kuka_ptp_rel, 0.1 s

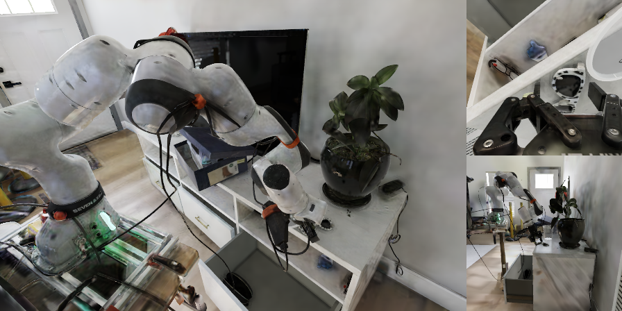R joints -75 62 25 -98 64 186 -77, 377 -556 518, 41 -21 -89, 76 61 21, 69. Camera -203 -629 1168, 73 45 -52, 48 -88 -9

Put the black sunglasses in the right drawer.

PTP_REL {A1 -0.06, A2 0.07, A3 0.09, A4 0.00, A5 -0.02, A6 0.09, A7 -0.06}
GRIP(67.9)
